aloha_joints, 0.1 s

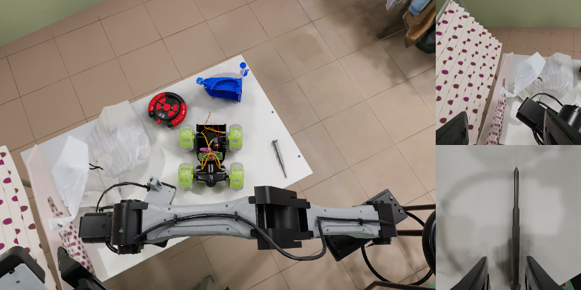R joints 62 150 137 -76 3 109, 246 212 26, 6 -1 -100, -73 -68 -4, 29. L joints 21 56 98 -76 5 12, 205 294 425, 80 22 -56, 18 -97 -13, 60. Camera 135 99 822, 25 -14 -96, -49 -87 0
[0.375, 0.977, 1.718, -1.331, 0.090, 0.207, 0.61, 1.086, 2.622, 2.396, -1.327, 0.060, 1.901, 0.30]

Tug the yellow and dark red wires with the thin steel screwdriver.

[0.375, 0.977, 1.718, -1.331, 0.090, 0.207, 0.60, 1.086, 2.667, 2.430, -1.372, 0.059, 1.900, 0.30]
